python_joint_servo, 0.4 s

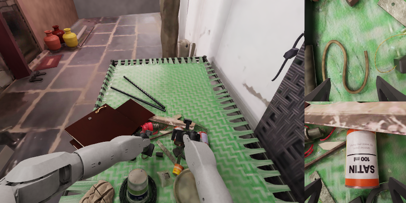R joints -14 5 4 71 -19 -44 -14, 704 -112 93, 63 10 -77, -11 -97 -21, 89. L joints 53 29 -91 -68 97 38 -32, 632 108 38, 29 -4 -96, -31 -95 -5, 60. Torso joints -438. Base. Camera 155 62 886, 74 0 -68, 0 -100 0
right.servo_j([-0.246, 0.092, 0.071, 1.235, -0.337, -0.762, -0.251])
right.gripper.move(0.089)
left.servo_j([0.919, 0.514, -1.586, -1.185, 1.692, 0.657, -0.563])
left.gripper.move(0.060)
torso.move(-0.438)
base.move(0.000, 0.000, 0.000)

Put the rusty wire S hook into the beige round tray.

left.servo_j([0.923, 0.512, -1.601, -1.134, 1.661, 0.660, -0.499])
left.gripper.move(0.061)
